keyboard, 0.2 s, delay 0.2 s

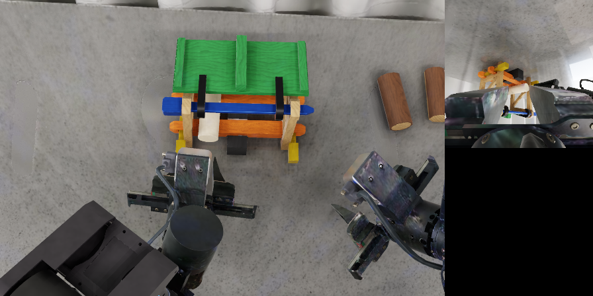R 160 710 192, -56 69 46, -64 -1 -77, 31. L -32 774 260, 11 42 90, -99 -1 12, 36. Camera 834, 0 94 35, 100 0 0

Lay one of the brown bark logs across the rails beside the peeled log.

L> s1 x2
